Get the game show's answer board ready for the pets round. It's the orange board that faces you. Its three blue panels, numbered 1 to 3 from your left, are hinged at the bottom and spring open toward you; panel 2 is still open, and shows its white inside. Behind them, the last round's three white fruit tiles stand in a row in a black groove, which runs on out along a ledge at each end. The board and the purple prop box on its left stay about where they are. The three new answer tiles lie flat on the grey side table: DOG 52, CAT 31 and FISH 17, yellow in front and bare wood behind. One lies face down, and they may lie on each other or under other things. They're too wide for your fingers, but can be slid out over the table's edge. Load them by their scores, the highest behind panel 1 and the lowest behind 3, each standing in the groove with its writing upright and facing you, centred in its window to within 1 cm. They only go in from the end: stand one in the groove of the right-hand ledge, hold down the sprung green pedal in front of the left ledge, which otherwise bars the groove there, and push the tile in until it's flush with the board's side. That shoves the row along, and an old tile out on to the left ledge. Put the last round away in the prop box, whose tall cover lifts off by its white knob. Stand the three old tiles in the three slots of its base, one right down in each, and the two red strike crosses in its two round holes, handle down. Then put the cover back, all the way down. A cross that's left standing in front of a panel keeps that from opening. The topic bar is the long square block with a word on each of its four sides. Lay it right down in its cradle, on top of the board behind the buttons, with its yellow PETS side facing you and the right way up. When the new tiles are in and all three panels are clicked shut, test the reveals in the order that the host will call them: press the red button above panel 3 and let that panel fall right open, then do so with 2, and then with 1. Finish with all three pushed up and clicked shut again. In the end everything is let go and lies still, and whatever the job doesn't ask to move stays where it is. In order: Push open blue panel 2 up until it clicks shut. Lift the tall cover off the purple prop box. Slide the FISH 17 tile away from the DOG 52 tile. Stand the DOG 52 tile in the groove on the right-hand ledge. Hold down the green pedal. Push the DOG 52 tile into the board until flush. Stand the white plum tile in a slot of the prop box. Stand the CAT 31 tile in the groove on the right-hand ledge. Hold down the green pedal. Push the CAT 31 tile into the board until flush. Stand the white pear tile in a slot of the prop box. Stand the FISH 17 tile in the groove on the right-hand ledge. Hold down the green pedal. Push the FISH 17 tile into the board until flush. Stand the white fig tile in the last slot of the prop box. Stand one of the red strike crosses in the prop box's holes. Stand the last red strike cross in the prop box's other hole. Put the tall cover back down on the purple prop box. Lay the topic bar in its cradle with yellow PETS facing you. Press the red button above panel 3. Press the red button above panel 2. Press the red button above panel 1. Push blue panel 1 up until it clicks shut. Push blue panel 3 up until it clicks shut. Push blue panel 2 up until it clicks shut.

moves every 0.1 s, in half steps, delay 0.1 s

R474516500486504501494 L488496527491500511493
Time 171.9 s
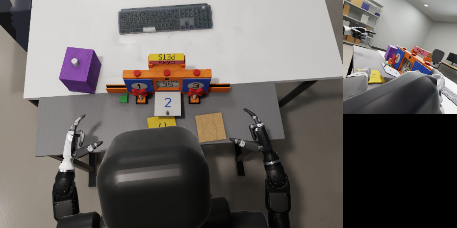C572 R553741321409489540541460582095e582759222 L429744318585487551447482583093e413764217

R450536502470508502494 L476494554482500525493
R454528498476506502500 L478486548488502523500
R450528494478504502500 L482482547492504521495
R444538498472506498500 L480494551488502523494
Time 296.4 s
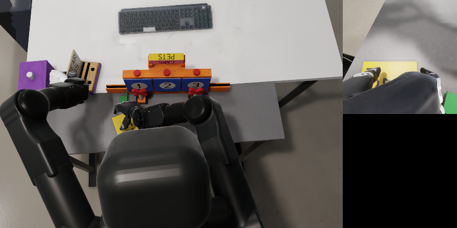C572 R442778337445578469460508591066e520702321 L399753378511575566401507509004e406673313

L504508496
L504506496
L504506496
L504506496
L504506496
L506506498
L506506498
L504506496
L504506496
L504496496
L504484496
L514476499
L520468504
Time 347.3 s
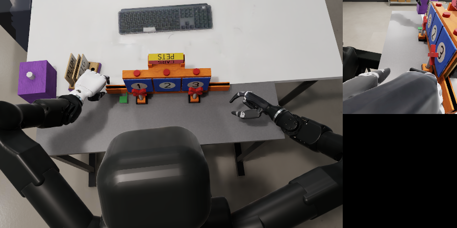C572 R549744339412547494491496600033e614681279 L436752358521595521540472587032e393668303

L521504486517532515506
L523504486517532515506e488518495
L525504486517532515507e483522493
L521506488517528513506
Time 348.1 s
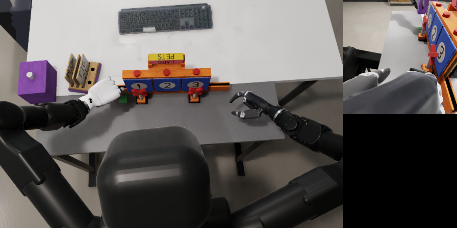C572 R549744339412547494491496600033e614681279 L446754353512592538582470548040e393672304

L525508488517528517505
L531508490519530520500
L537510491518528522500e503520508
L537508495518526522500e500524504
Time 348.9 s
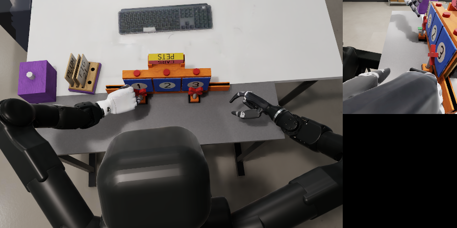C572 R549744339412547494491496600033e614681279 L456757351503584555599488512042e396677308

L520506504509508509500e498524502
L520506506507506509500e492530499
L514510501504504506500
L510510501506504506500
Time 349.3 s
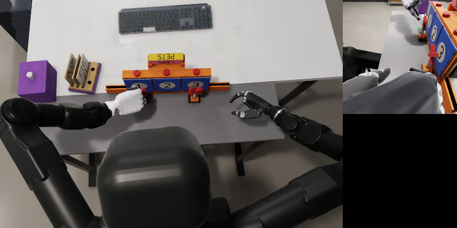C572 R549744339412547494491496600033e614681279 L461758351501581559600494506042e398680309

L512508503505504508500
L514508503506504506500e494526500
L510502503504504504500e486526495
hold
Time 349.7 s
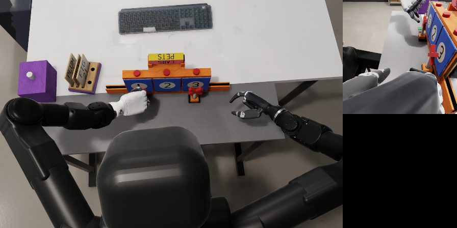C572 R549744339412547494491496600033e614681279 L464759352500579562600499502042e399682310

L492502501
L492500503
L494500502
L496500502
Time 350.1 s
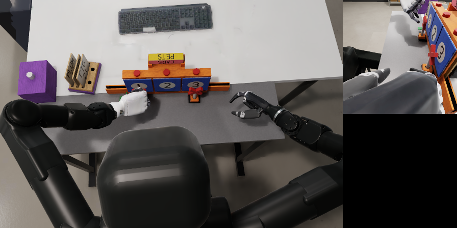C572 R549744339412547494491496600033e614681279 L464760352500579562600499502042e398684310

hold
hold
L499510512
L498518522
L501518518e492538495
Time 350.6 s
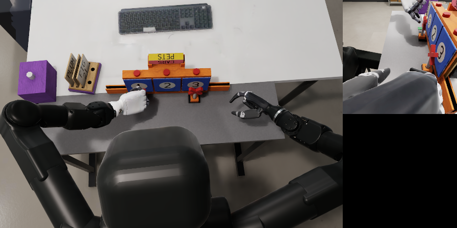C572 R549744339412547494491496600033e614681279 L462760354498578562600500503042e397685310

L507516513e489542493
L503514514
L497514516
L503508510
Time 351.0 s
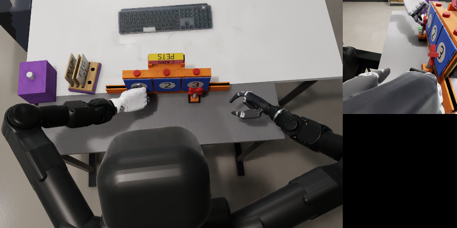C572 R549744339412547494491496600033e614681279 L462763357498579562600500503042e396691309

L507506509e496524496
L509504511e496528496
L505506512
L501506510
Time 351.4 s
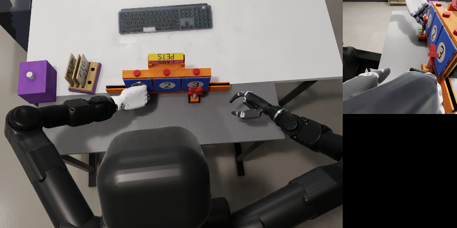C572 R549744339412547494491496600033e614681279 L462764360499579562600500503042e396694309

L504502504500500498460
L508500499500502498460
L508502497500502498469
L506500498500502498469
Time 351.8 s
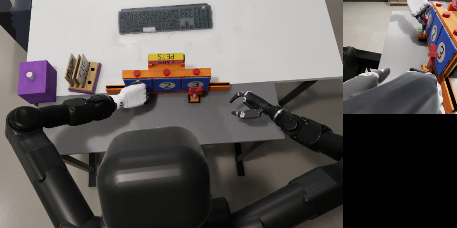C572 R549744339412547494491496600033e614681279 L462764361498578562600500503035e396694309

L508502497500502500469
L506502498
L506500498
hold
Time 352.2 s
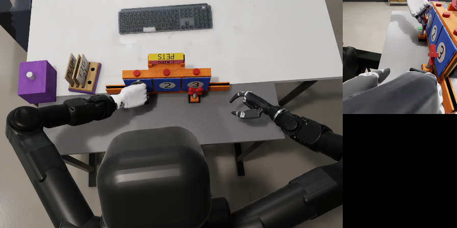C572 R549744339412547494491496600033e614681279 L462764361499578562600499503035e396695309

hold
hold
L502482498
L496466498500498500475
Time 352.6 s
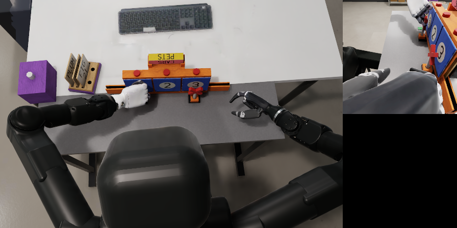C572 R549744339412547494491496600033e614681279 L464764361499578562600499502029e396694309

L494454500500498500476
L492452497498498500476
L476454478500494500476
L459456461502490500490
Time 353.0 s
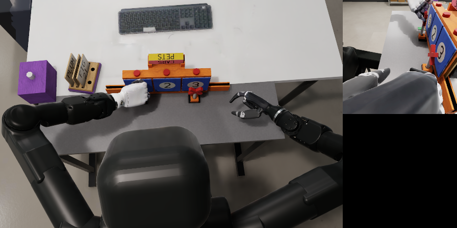C572 R549744339412547494491496600033e614681279 L463758359499579561600499503029e394690308

L457466460502490500490e447490458
L441474487502482498490e449502456
L427482508502472496490
L425494512500472500490
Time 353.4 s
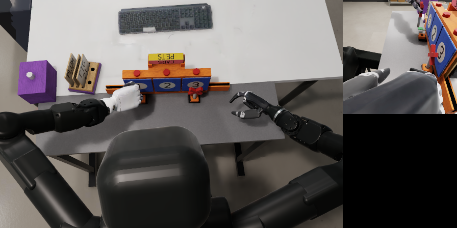C572 R549744339412547494491496600033e614681279 L456751354494578563599498511029e387687302

L428492516500470498490
L428488522500466498490
L440492517500472498490e474518472
L442494523502472498490e478526476
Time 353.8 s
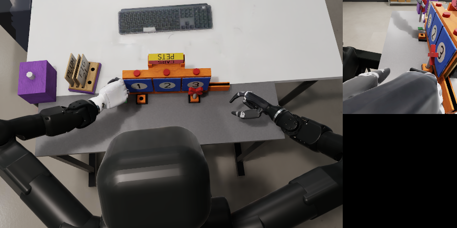C572 R549744339412547494491496600033e614681279 L444750357483578560595498530029e382687297

L435498531500466498490
L448502524500474500490
L453496534502472498490
L446496546502466498490e500530498
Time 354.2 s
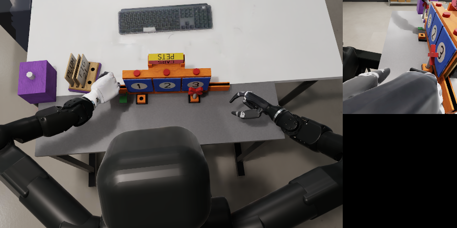C572 R549744339412547494491496600033e614681279 L435749362473577557589497546029e380691294

L459498535502474498490e498532496
L467506534500476498490
L460510545498470498490
L469502542500474498490
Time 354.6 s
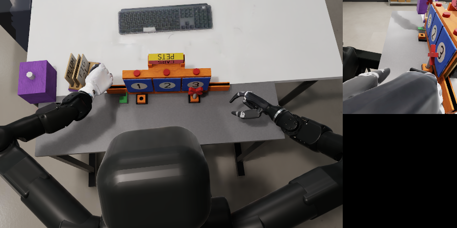C572 R549744339412547494491496600033e614681279 L426749371462577551577495564029e381696295

L470500544502474498490e517536513
L466502553502470498490e525544518
L473506542500476498490
L475510536498478498490
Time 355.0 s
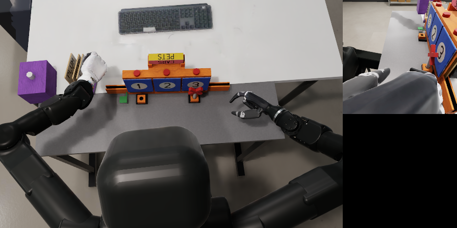C572 R549744339412547494491496600033e614681279 L421749380454577545564494577028e385701299

L471504538500476498490
L471502538500476498490e525530516
L482500525500484498490e517530507
L487512517500490498490
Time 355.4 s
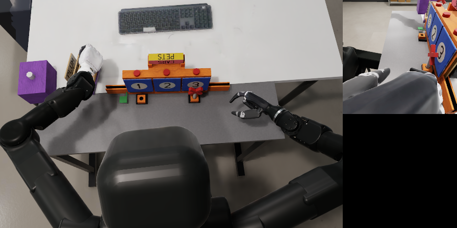C572 R549744339412547494491496600033e614681279 L417749386450577539553492584028e389704302

L483522511500492500490
L483518511500492500490
L489512511500492500490
L489508511500494498490e510524501
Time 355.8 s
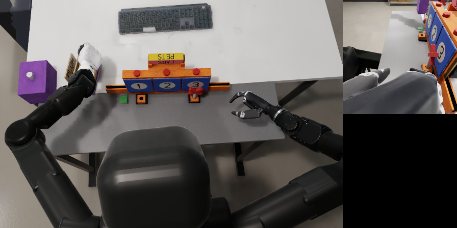C572 R549744339412547494491496600033e614681279 L415752388448577536549493587028e391707303

L491504507e506524496
L492512501
L492518499
L492516501
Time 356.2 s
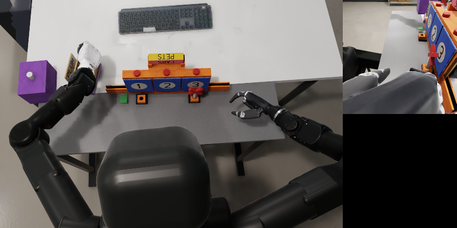C572 R549744339412547494491496600033e614681279 L414754389448578535547492588028e392711303

L494510502
L496504502
hold
hold
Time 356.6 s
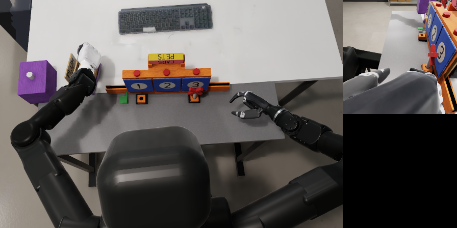C572 R549744339412547494491496600033e614681279 L414755390448578535547492588028e393711303

L496500500
L496500500
L496500500
L496500500
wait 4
L496506504
L494514506
L494518506
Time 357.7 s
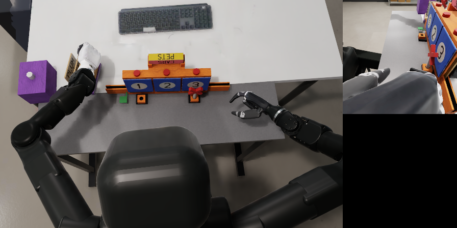C572 R549744339412547494491496600033e614681279 L412756390447577535547492588028e393712303

L500520504e508524497
L504516502e508522497
L506518498
L506518498
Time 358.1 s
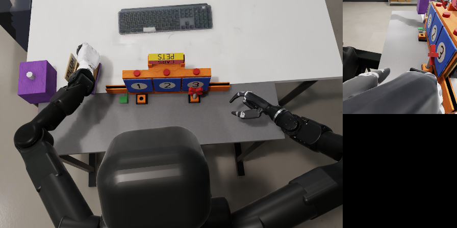C572 R549744339412547494491496600033e614681279 L412758391447577536547492588028e394715303

L506516498
L506518496
L506524494
L506526494
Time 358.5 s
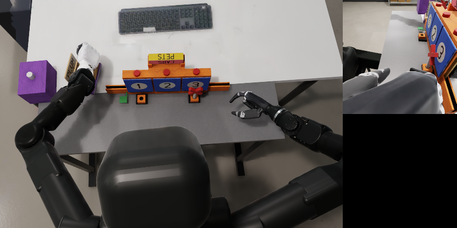C572 R549744339412547494491496600033e614681279 L412758392447577537547491588028e394715303

L505524492
L507522492
L507524492e504518496
L507524492e504518496
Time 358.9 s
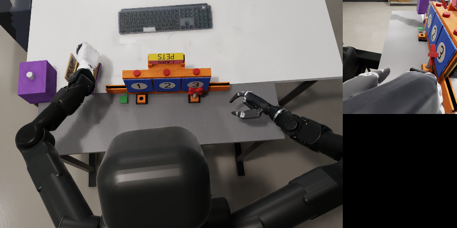C572 R549744339412547494491496600033e614681279 L411758392447576537547490588028e394716303

L507524491
L507522491
L509522491
L509522491
L509522491
L509522491
L509522491
L509522491
L509522491
L511508487
L513492483
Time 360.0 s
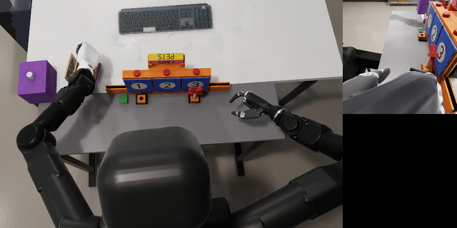C572 R549744339412547494491496600034e614681279 L411758393447576537547489588028e394717302

L511480483
L509468489
L507458492
L504450496
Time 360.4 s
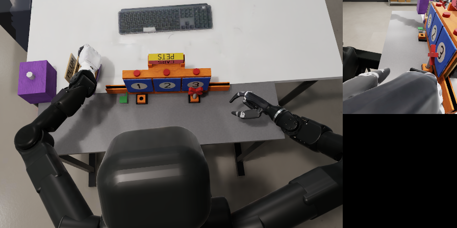C572 R549744339412547494491496600034e614681279 L414757389448578534547494588028e393715302

L500468502
L496486506
L496500506
L498502506
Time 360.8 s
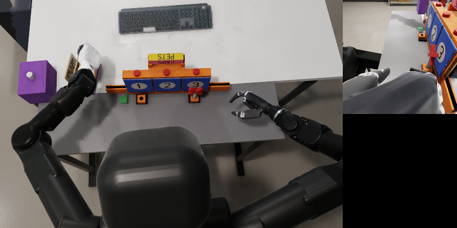C572 R549744339412547494491496600034e614681279 L414754388447578534548493588028e392714302

L498504506
L497506508
L500504506
L502498504e504510498
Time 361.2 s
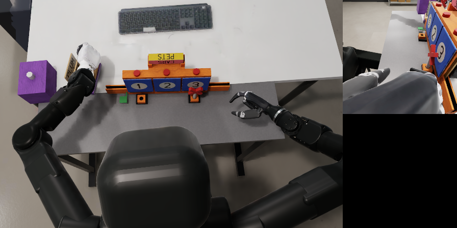C572 R549744339412547494491496600034e614681279 L413755389448578534547493588028e393715302

L502494504
L502494504
L500492504
L500490504
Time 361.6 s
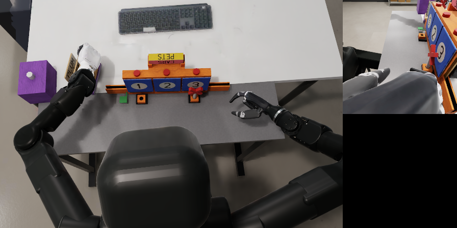C572 R549744339412547494491496600034e614681279 L413756389448578535548493588028e393716302

L502492502
L502496502
hold
hold
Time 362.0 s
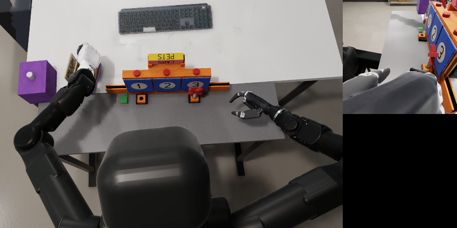C572 R549744339412547494491496600034e614681279 L413756390448578535548493588028e393716302

hold
hold
L498498502502502502490
hold
L496506504
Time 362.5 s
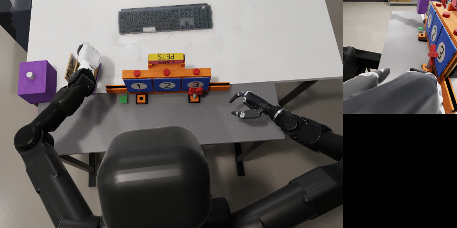C572 R549744339412547494491496600034e614681279 L413755390447577535548493588028e393716302

L496510506
L496510504
L500506502
L502504500
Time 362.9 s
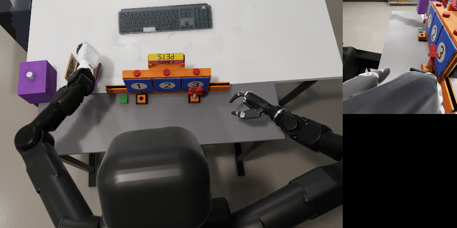C572 R549744339412547494491496600034e614681279 L412756391447577536548492588028e394716302

L502504500
hold
hold
hold
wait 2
